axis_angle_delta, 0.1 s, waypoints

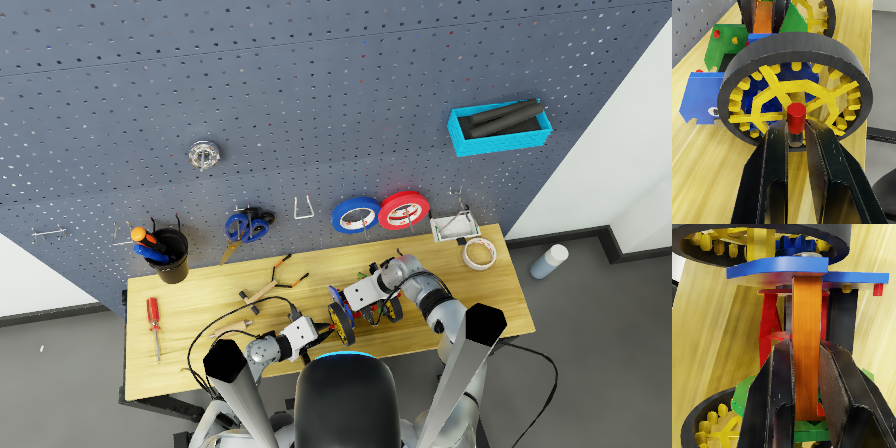R 308 -64 108, -6 44 -90, 90 42 14, 13. L 248 16 100, 39 -83 -39, -91 -40 -5, 9. Camera 6 17 1128, 43 -3 -90, -4 -100 1

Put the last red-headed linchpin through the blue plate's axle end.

right position: 0.0 0.0 0.0; rotation: 0.26 -0.21 -0.94 0.3; gripper: 0.0
left position: 0.0 0.0 -0.4; rotation: 0.56 -0.76 -0.32 1.0; gripper: 0.0
